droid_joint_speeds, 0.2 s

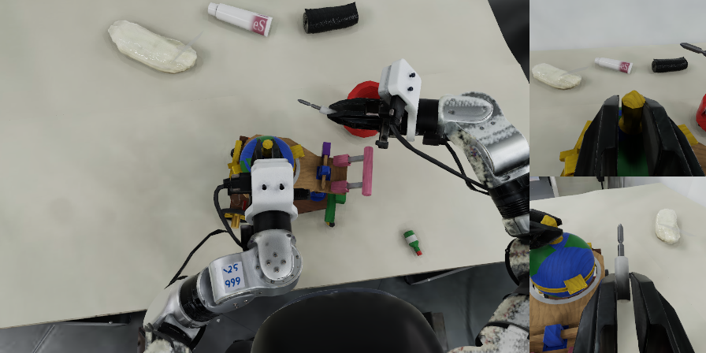R joints -68 -61 40 17 63 20 55, 369 -89 208, 36 89 -28, 93 -37 -1, 10. L joints -50 18 -34 -36 -56 49 80, 332 15 203, 99 -6 -9, -6 -100 -3, 15. Camera 94 49 686, 37 -5 -93, -13 -99 0

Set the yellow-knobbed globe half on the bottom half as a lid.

[0.00, 0.00, 0.00, 0.00, 0.00, 0.00, 0.00, 1.00, 0.03, 0.00, -0.02, -0.02, 0.03, -0.03, 0.00, 1.00]
